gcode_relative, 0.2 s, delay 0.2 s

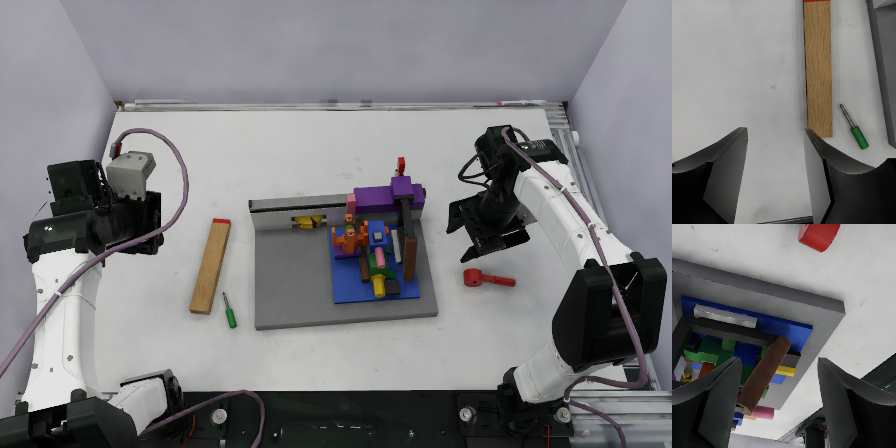R 280 -223 148, 7 3 -100, -95 -31 -7, 58. L 267 338 205, 63 -10 -77, -17 -99 -1, 44. Camera -168 9 954, 52 0 -86, -1 -100 0

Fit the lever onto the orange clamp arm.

T1 G91 G1 X-3.3 Y-14.9 Z-15.8 A1.8 B1.4 C-4.3 S58.8
T2 G91 G1 X0.0 Y0.0 Z0.0 A0.0 B0.0 C0.0 S44.3
